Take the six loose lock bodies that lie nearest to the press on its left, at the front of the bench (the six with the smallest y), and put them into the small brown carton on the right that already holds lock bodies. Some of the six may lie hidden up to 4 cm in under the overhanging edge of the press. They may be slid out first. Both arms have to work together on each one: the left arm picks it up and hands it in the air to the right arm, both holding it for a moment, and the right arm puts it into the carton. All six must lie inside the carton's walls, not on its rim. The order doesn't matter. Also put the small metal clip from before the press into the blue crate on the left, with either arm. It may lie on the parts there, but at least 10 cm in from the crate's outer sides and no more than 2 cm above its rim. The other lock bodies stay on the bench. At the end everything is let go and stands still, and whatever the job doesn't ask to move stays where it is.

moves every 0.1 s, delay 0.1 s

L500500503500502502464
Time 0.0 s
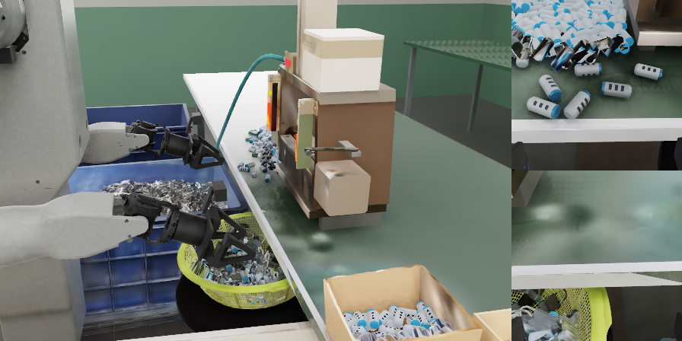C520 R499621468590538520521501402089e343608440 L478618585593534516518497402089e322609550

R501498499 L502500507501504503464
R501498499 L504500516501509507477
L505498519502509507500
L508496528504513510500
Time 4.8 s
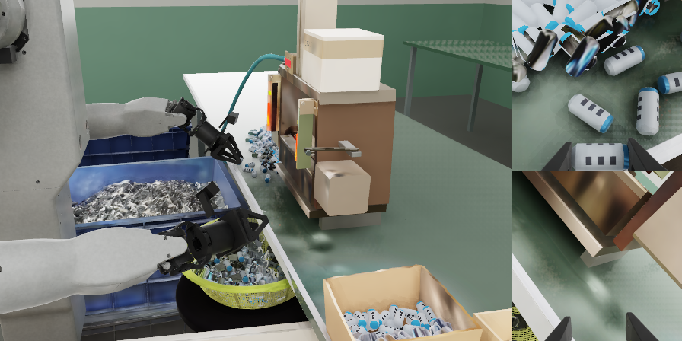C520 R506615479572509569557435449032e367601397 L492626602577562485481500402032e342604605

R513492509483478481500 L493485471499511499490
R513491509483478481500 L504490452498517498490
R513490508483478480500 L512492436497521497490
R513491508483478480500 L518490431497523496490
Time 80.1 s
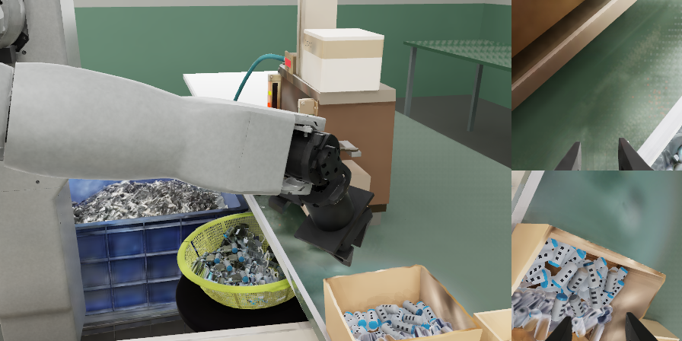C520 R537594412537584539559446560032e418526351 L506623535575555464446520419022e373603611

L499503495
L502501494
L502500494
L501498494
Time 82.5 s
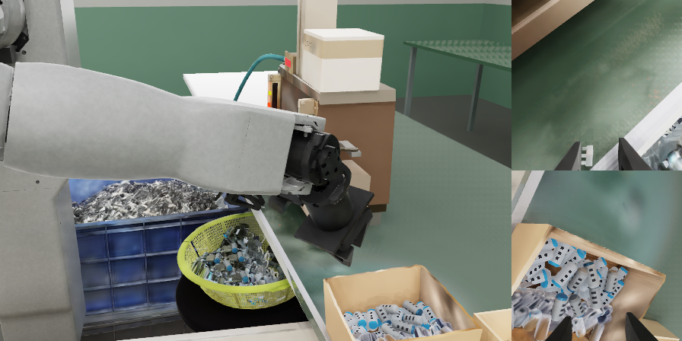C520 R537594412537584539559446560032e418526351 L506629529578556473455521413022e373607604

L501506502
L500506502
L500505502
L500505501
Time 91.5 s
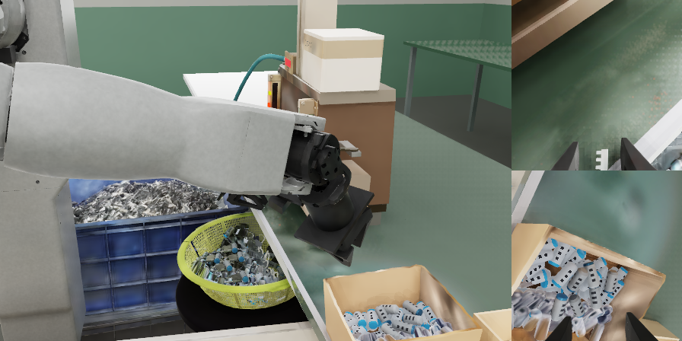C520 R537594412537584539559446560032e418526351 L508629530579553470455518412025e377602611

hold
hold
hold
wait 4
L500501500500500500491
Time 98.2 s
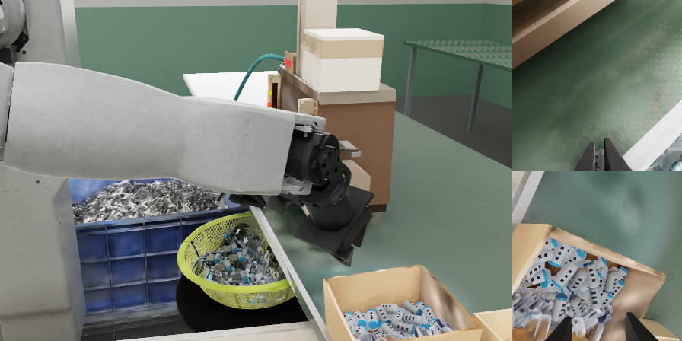C520 R537594412537584539559446560032e418526351 L508630530580552470455518412006e377602612

L500500499500500500495
L500500500500500500506
L500500500
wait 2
L500499500
L501498500
L503494501
L505490502
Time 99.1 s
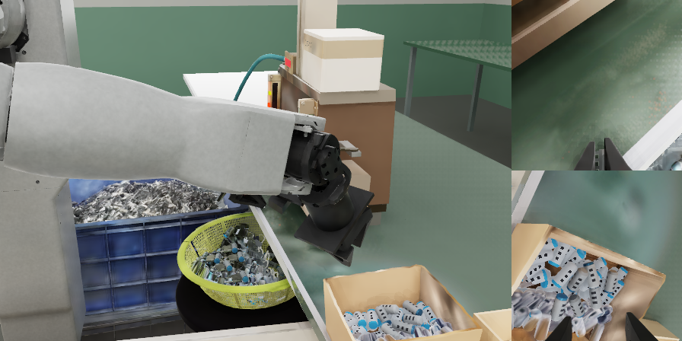C520 R537594412537584539559446560032e418526351 L508630530580552470455518412006e378602612

L506488502
L506488501
L506489506
L507490511
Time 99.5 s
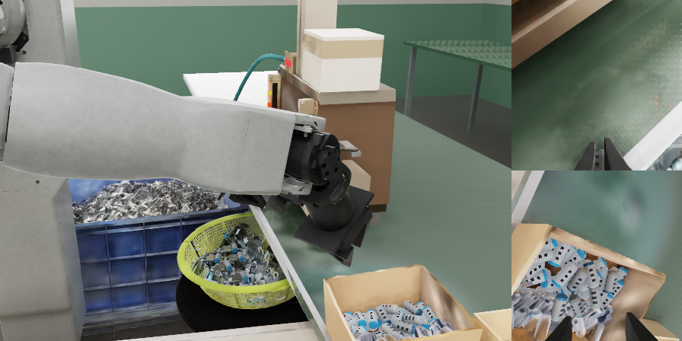C520 R537594412537584539559446560032e418526351 L508629531579554471455518413006e378602613

L506491525
L503492534
L498492545
L493493549
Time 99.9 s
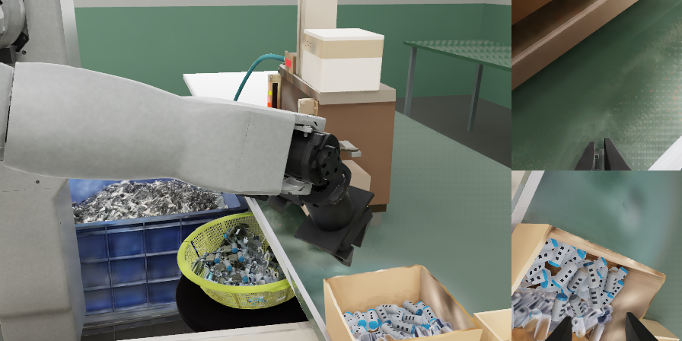C520 R537594412537584539559446560032e418526351 L510629542579554471455518412006e376598619

L488496550
L486496547
L487495542
L489493539
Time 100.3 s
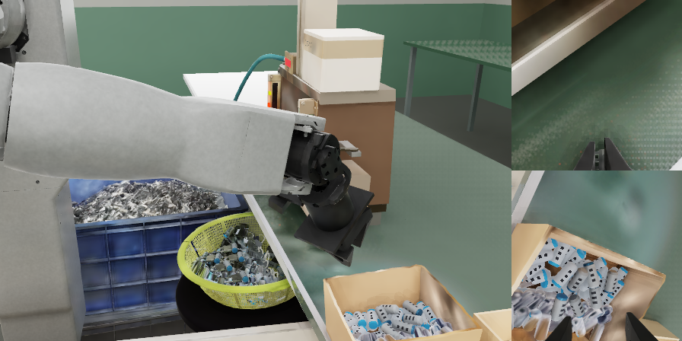C520 R537594412537584539559446560032e418526351 L506629563579555472456518412006e369588631

L492493527
L495494516
L498494504e494498502
L500493497e497502498
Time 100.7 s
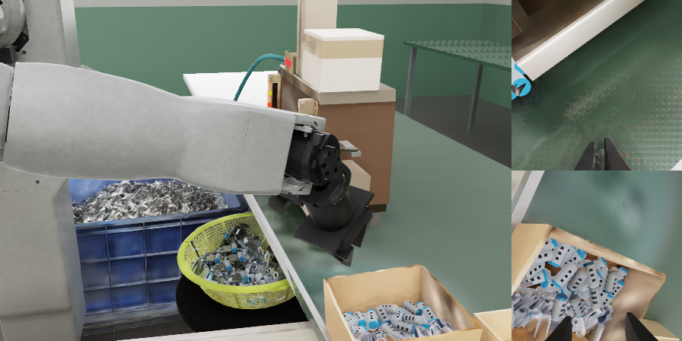C520 R537594412537584539559446560032e418526351 L503629576579555473456519412006e364581638

L499495493
L501493493
L502493494
L502493494
L501494495
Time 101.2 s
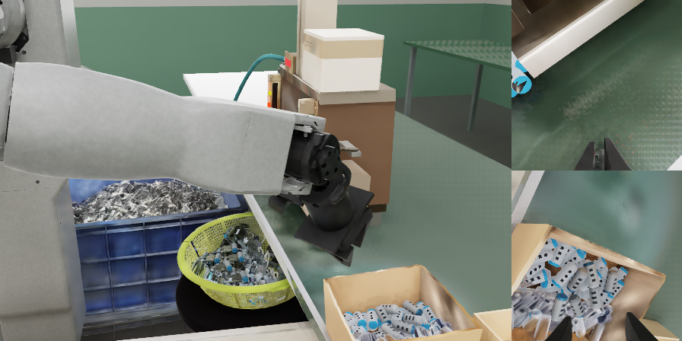C520 R537594412537584539559446560032e418526351 L503629576579555472456518412006e363582637

L501495496
L501497498
hold
hold
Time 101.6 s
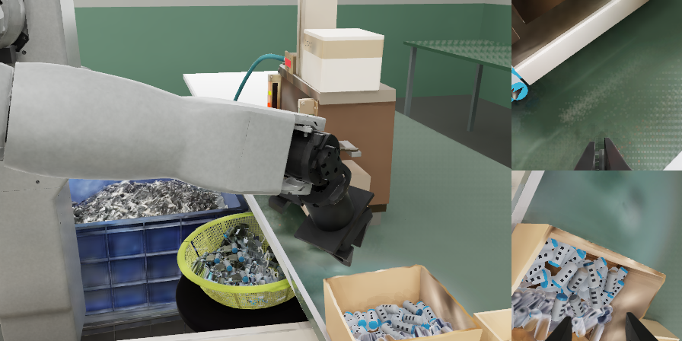C520 R537594412537584539559446560032e418526351 L503628574579554471456518412006e363581638

hold
L498498501
L496495502
L489489507
L482485513
L473489527501501504500
L478497523501501505500
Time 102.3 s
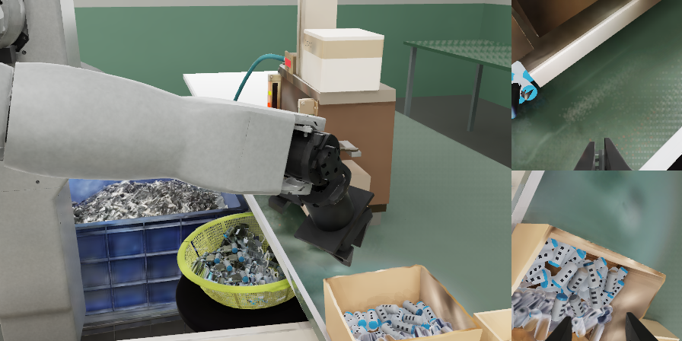C520 R537594412537584539559446560032e418526351 L499622576579553470455517413006e360577641

L476499528502502506500
L483498520501502504500
L477501526502503507500
L478502528502502507500
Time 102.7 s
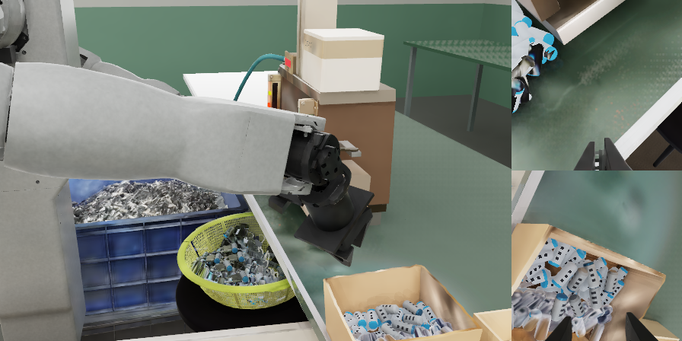C520 R537594412537584539559446560032e418526351 L491621585574559468451515414006e354565649

L475502534503502509500
L477502531502503508500
L475502533502503509500
L477502531502503508500e493460513
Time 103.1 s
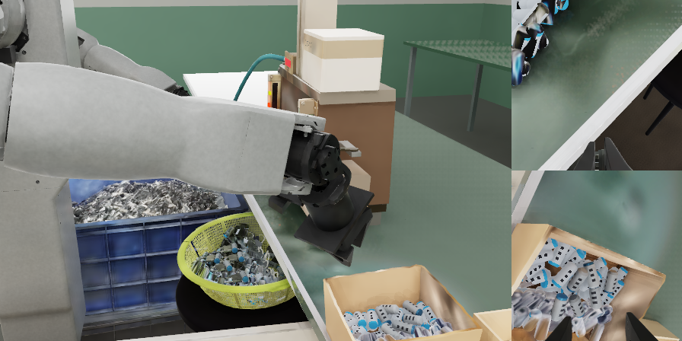C520 R537594412537584539559446560032e418526351 L483621595567566466447512416006e351552655

L475503534503503509500e495456513
L476504531502502509500
L473506534502502509500
L476503534503503508500
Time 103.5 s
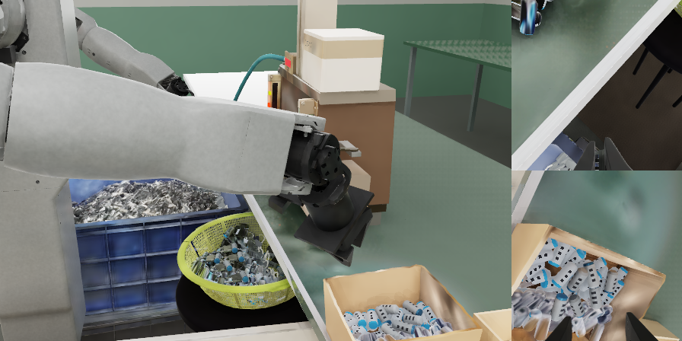C520 R537594412537584539559446560032e418526351 L475620605559573464442506419006e350536660

L474503537503503509500
L477502535503502508500
L474504539503502506500
L479503532502501503500
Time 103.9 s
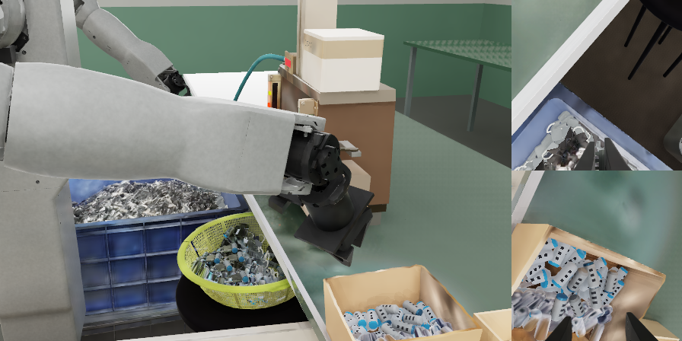C520 R537594412537584539559446560032e418526351 L465621617549579463438501422006e352517663

L470507543502501505500
L466517549501501503500
L464529556502499502500
L469545548502498502500
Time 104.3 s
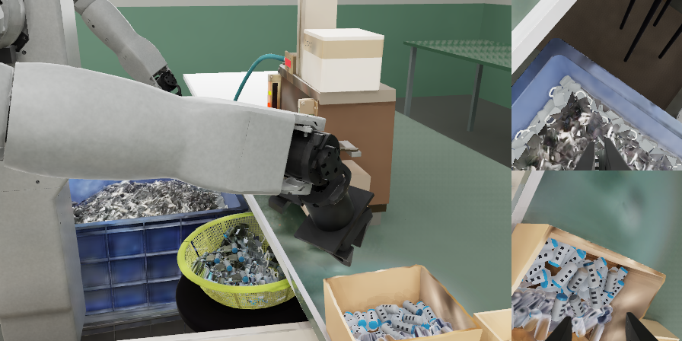C520 R537594412537584539559446560032e418526351 L454624631544581461436498423006e354502663

L474557533
L483557516
L490544506
L493540503
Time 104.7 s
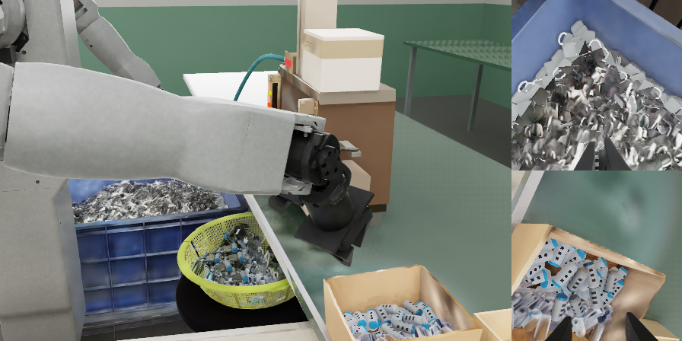C520 R537594412537584539559446560032e418526351 L443646647544582464437499422005e350516662

L498532505
L501534507
L501531502
L502536500
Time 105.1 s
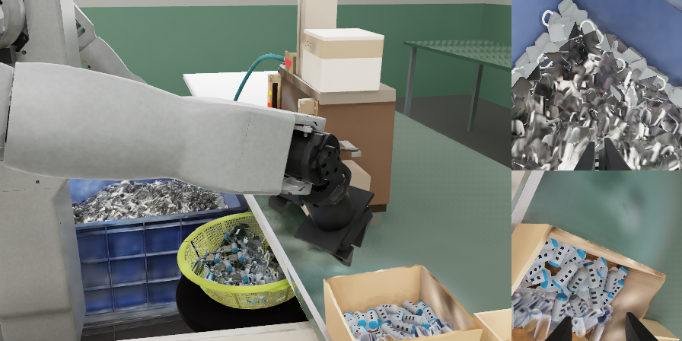C520 R537594412537584539559446560032e418526351 L441659648543582463436499423005e346532660

L501533500
L503537502
L502525500
L503531501
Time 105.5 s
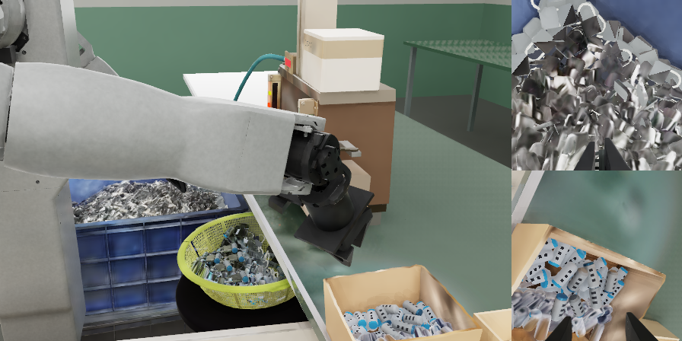C520 R537594412537584539559446560032e418526351 L442670648544582463436499423005e344547655

L501533501
L504532504
L503520499
L503509499
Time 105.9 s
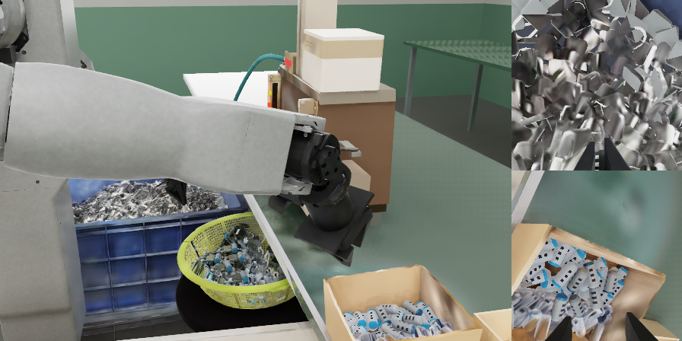C520 R537594412537584539559446560032e418526351 L441684649543583464438498422005e345559650

L503502500500500499520e498507496
L502500504501500499520e498504497
L501500503501500500514
L497503501
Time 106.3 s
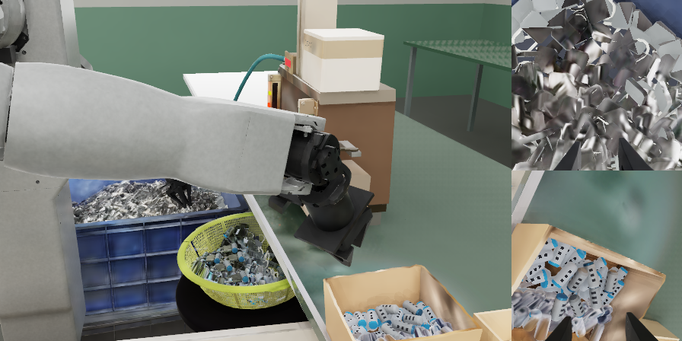C520 R537594412537584539559446560032e418526351 L444684648545581463437500422023e345563648

L497500503
L498495504
L496477503
L493461504
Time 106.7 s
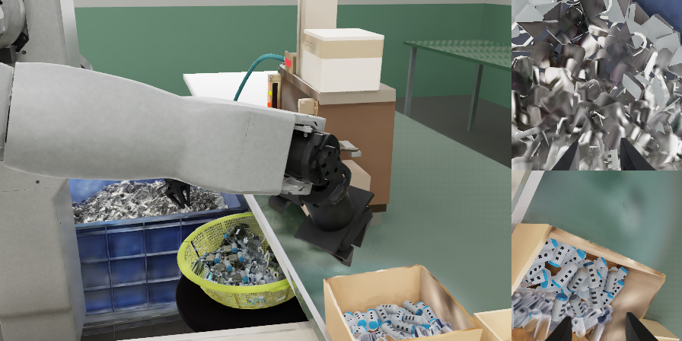C520 R537594412537584539559446560032e418526351 L443685648544582463437499423024e345563648

L493452506
L494469509
L493472507
L495481499
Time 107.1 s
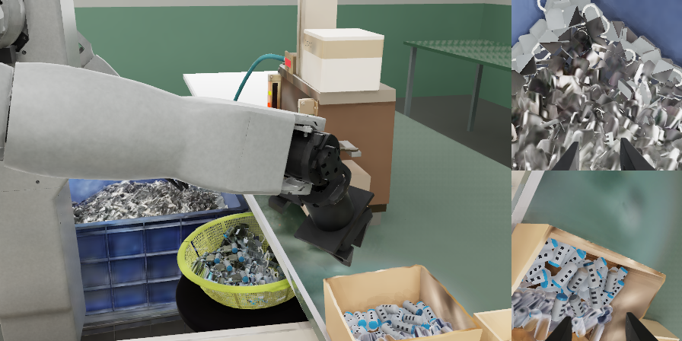C520 R537594412537584539559446560032e418526351 L442668650545581464437501423024e343545656

L491486495
L496486501
L498491503
L497497501
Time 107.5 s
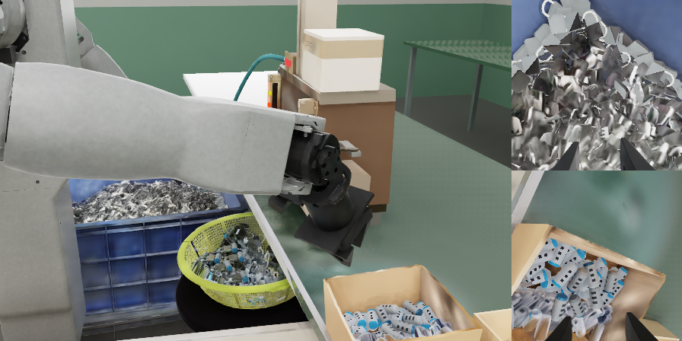C520 R537594412537584539559446560032e418526351 L440662649544582464437499423024e344537658

hold
hold
hold
hold
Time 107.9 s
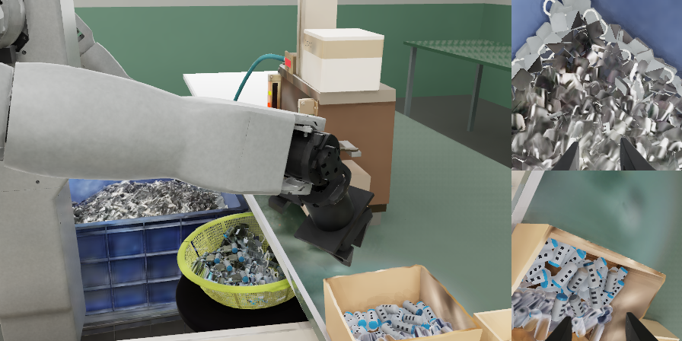C520 R537594412537584539559446560032e418526351 L440661650543583464436500423024e345535659

hold
hold
hold
hold
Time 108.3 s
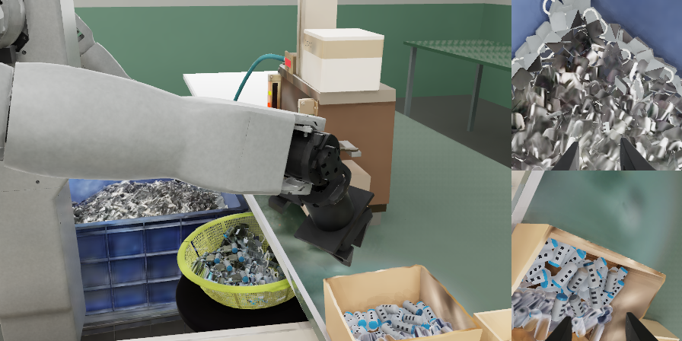C520 R537594412537584539559446560032e418526351 L440662650543583464436500423024e345535659

hold
hold
hold
hold
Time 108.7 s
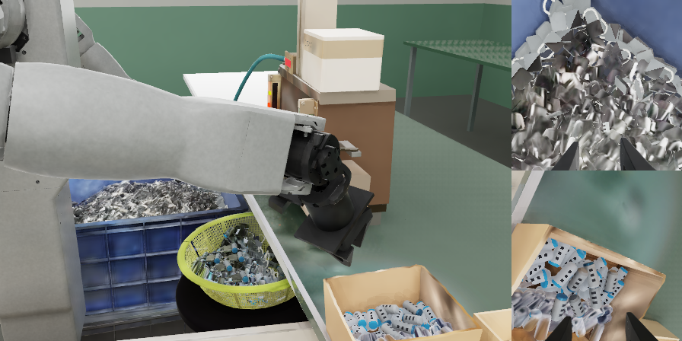C520 R537594412537584539559446560032e418526351 L440662650543583464436500423024e345535659

hold
hold
hold
hold
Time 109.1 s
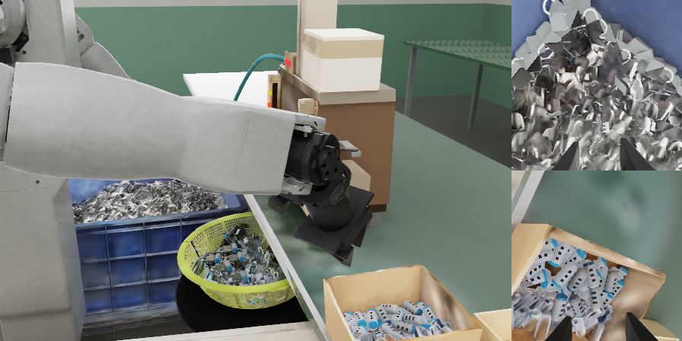C520 R537594412537584539559446560032e418526351 L440662650543583464436500423024e345535659

done
